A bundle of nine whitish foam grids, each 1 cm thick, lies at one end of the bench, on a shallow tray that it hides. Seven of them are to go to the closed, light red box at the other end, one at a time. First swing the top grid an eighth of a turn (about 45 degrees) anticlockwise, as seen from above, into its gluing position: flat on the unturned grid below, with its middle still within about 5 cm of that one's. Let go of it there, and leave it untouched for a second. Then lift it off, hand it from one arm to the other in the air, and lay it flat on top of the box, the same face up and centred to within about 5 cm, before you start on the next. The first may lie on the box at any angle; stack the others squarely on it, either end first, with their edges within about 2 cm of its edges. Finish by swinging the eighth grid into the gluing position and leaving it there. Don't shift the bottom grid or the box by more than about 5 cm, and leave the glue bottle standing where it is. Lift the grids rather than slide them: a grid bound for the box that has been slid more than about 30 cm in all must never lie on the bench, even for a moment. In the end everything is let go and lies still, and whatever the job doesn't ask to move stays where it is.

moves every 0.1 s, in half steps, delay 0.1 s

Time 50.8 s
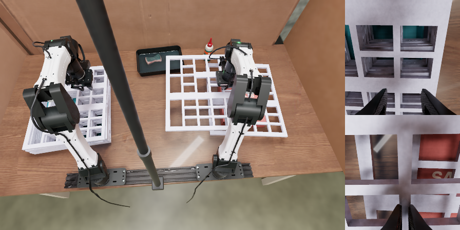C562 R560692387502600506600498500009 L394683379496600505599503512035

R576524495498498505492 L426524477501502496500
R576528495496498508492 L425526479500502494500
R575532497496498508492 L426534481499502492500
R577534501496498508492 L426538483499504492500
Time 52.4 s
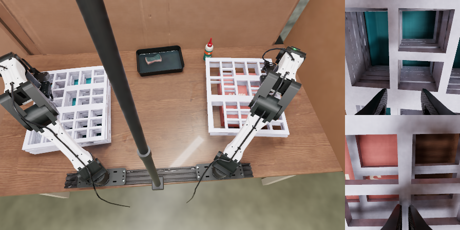C562 R606697384503600506600497496009 L350692371496600504599503513035

R515524507499500509492 L483502500504500494500
R508530506499500509492 L489502499504498494500
R502532506499500509492 L496502501504498494500
R497536503497500510492 L501500502504498494500
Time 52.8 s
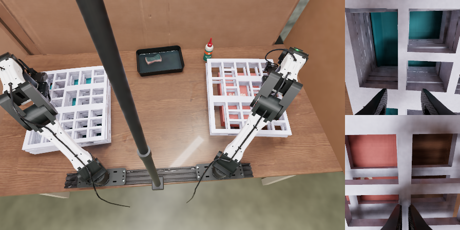C562 R609698384503600506600497497009 L347692371496600504599503512035

R497542503497500510492 L500502500504498494500
R497548503497500510492 L500502500504498494500
R493546498495502510492
R490542497495502510492
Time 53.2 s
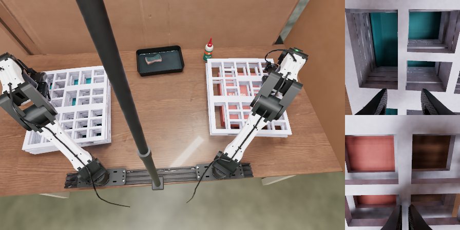C562 R609699385504600507600497497009 L347692371498600505599501513035

R492538496495502510492
R493534498495502510492
R493532498495502510492
R493532498495502510492
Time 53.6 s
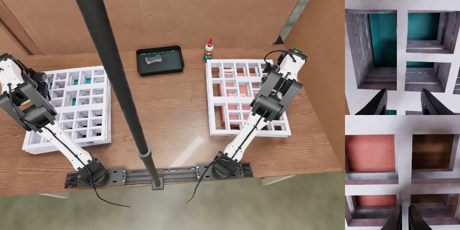C562 R609700385503600507600497497009 L347692371499600506599500513035

R493528498497502510492
R496514499498502507492
R497504499
hold
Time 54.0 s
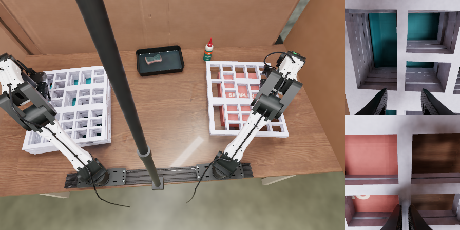C562 R608704384500600505600500497009 L347692371499600506599500513035

hold
hold
R499500503500500500531
R501500504502500499531
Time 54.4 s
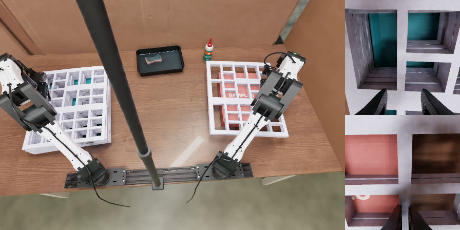C562 R608704384499600505600501496019 L347692371499600506599500513035

R501498502502500499520
hold
R503498497
R503498497
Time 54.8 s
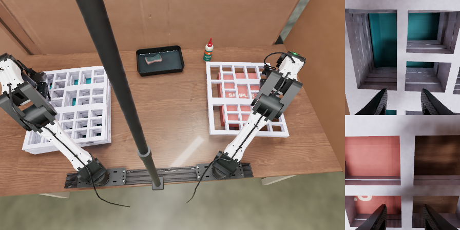C562 R608704385498600506600502496038 L347692371499600506599500513035

R503486497 L496514501
R501476497 L494524500500504500500
R505468502 L495532498
R509468507502500495500 L502532493497504497500
R510468509504500494500 L507534491494504496500
R508472506 L510534492495502498500
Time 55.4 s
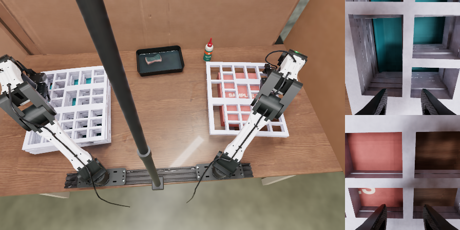C562 R607702384497600505600503496038 L345695372498600507599501512035

R508470506 L510534492
R508468506 L511532490494500496500
R509468507502500495500 L509530490
R508472506 L510528492
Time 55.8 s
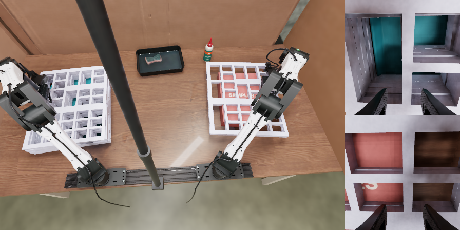C562 R607699384497600504600503496038 L345697372498600507599502512035

R508480506502500495500 L509526490
R506488504 L509522490
R506490504 L510520492
R506490504 L509520490
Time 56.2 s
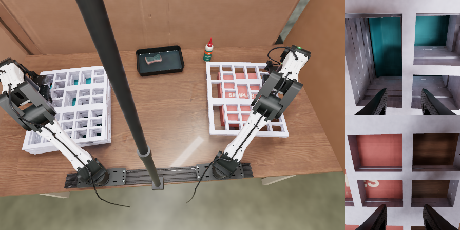C562 R608697384498600505600503496038 L345698372498600507599501512035

R506490504 L509518490
R506490504 L508512493
R505492502 L503506497
R504494501 L502504499
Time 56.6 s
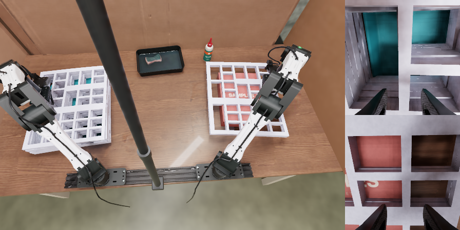C562 R608696385498600506600502496038 L347700371499600505599500512035

R503496501
hold
hold
hold
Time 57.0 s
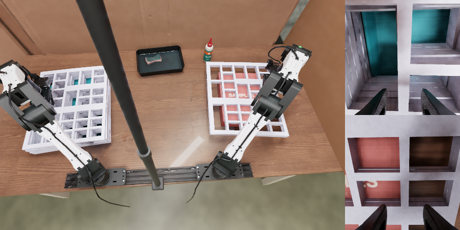C562 R608696385499600506600501496038 L347701371500600505599500512035

hold
R489500499 L500500500500500500465
R479500501 L500500500500500500465
R451496498500498500500 L500500500500500500490
R421494498 L500500500500500500493
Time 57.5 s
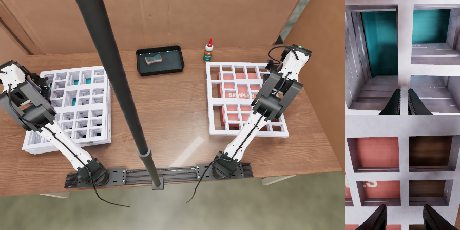C562 R607697384499600504600502495038 L347701371499600505599500512009

R406480505 L500500500500500500493
R405470507506496498500 L500500500500500500493
R409468506506498498500 L500488500
R410470503 L500476500
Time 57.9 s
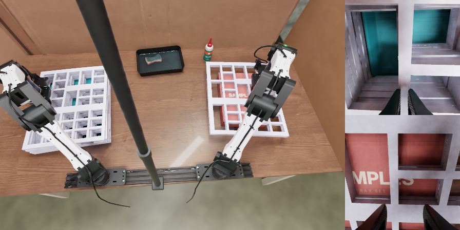C562 R592695385498600503600502499038 L347701371499600505599500512009

R437478501 L499476503
R436478499 L496470501503496503493
R429476497502500499500 L494464502503490503493
R440480497 L496464501503492503493
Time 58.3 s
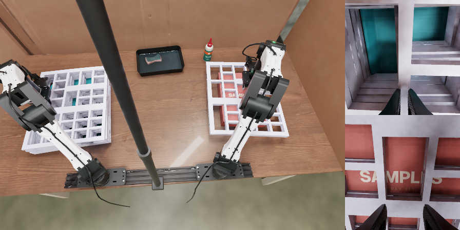C562 R583692386499600504600501499038 L347700370500600504599499512009

R433476496 L497466492504476505493
R429474491 L498470482505462507493
R439478489 L502470480504464505493
R433476491502498499500 L505468471503458503493
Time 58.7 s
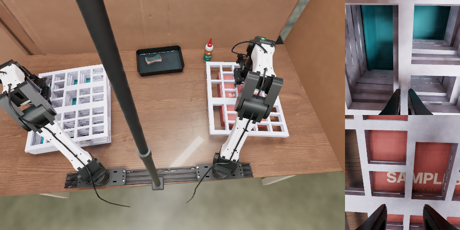C562 R573689388499600505600501501038 L348700369501600504598498520009

R428474489 L505468465504452505493
R439480489 L502468468504458505493
R435478491 L503468465504454505493
R432474492502500499500 L505470466505450507493
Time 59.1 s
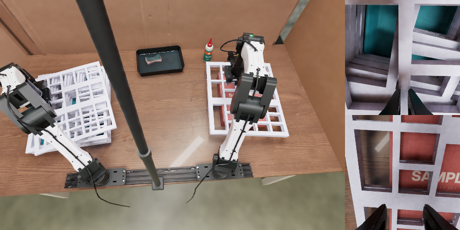C562 R562686389499600505600501502038 L350700365500600503592498539009

R442476492 L505468471504458505493
R437470496 L507468470502454506493
R434466499 L509470470505450507493
R446468502506500500500 L507470472505458507493
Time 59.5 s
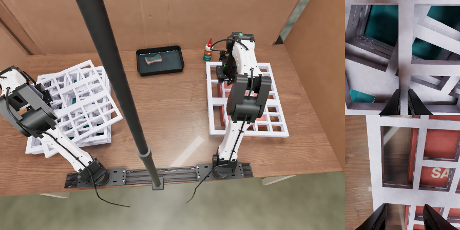C562 R552685387499600502600501504038 L353699360500600503582499557009

R439464506508500499500 L510474473503454508493
R431466503506500500500 L512480473503450508493
R444470502506500500500 L509478476503460508493
R438476504 L506486481502466506493
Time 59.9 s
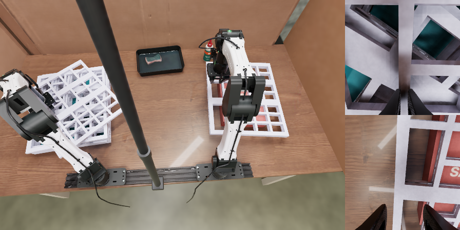C562 R541681388499600504600500506038 L355700357499600502570499572009

R434480504504502501500 L504494486502472506493
R415484506 L502498487502478506493
R408494504502498499500 L502498487500484506493
R413502505 L501498489499488504493
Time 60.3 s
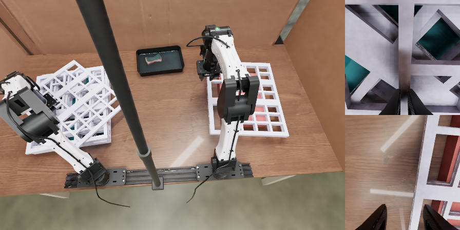C562 R531677389499600507600501507038 L356701356497600504564499577009

R415508504 L499498492499490503493
R415508506497502499500 L499496492499490503533
R421508504 L499496492499490503533
R442508503 L498494494499492503520
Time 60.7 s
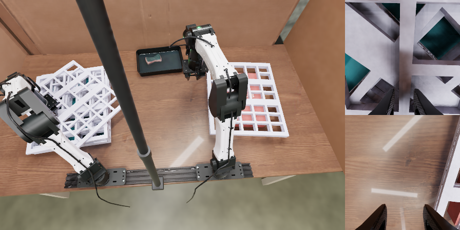C562 R514677390499600506600501509038 L356701355496600503562500578040

R453508504499502498500 L499492496
R459506504 L499492498
R459508504 L499492498
R462508500 L499492498
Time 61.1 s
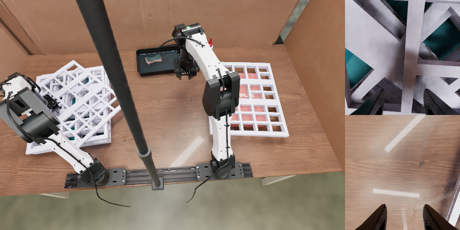C562 R507677390499600506600501508038 L356701355496600502560500580040

R471508502499498498500 L499492498
R479508501 L499492498
R481508500 L499494498
R481508500 L497494499
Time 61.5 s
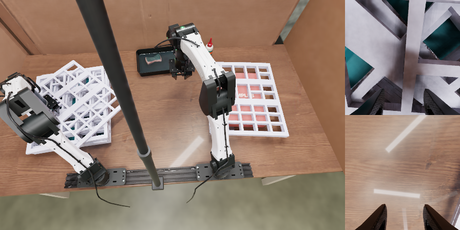C562 R504677391499600506600501508038 L356701355496600503560500580040

R477508500 L498494501
R481510500 L498496501
R487510500 L498496505
R494510500 L499498509
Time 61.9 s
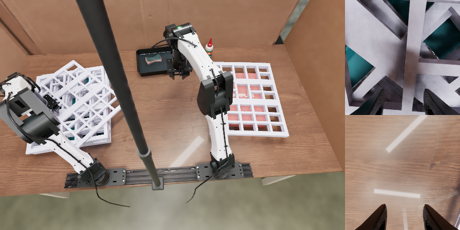C562 R502677391499600506600501508038 L356701355496600503560500580040

R494508500 L498500507
R494508500 L498500507
R495508498 L498500507
R497504499 L500500506
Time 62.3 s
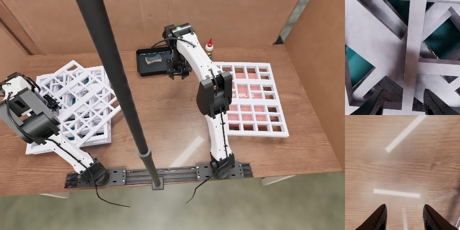C562 R501678391499600506600500508038 L356701355496600503560501580040

L500500506
L498500507
L498498505
L498500505
L498498505
L498498505
L498498505
L496500506
L497500503
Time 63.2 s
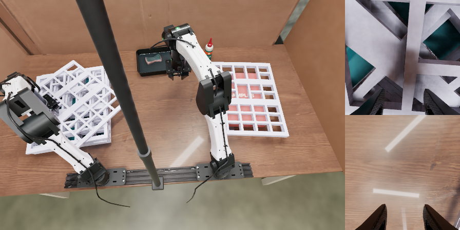C562 R501678391500600506600500509038 L356700355495600503560500580040

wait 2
L500504500
L500504500
L500504500
L500504500
hold
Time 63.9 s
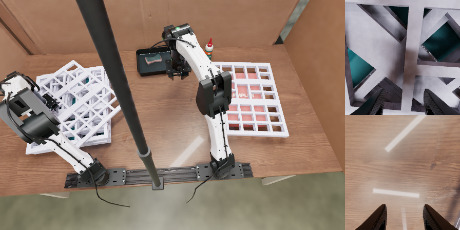C562 R501678391500600506600500509038 L355700356495600503560500580040

hold
hold
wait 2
L502500499500500500460
L500500500500500500460
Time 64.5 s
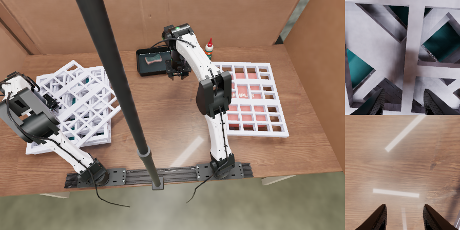C562 R501678391500600506600500509038 L355701356495600503560500580027

L502500499500500500487
L500500500500500500493
L499500498500500500493
L499500498500500500493
